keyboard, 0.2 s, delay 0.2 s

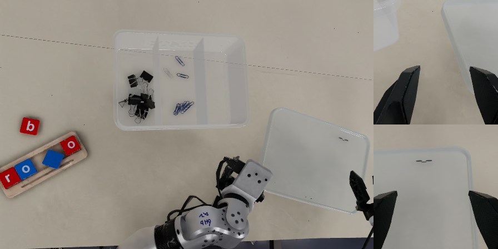R 583 636 -39, 4 54 84, 97 19 -17, 71. L 290 626 -13, 53 59 61, 83 -21 -52, 50. Camera 700, 25 96 11, 97 -25 0

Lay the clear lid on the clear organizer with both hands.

R> a1 x1 L> a2 x1
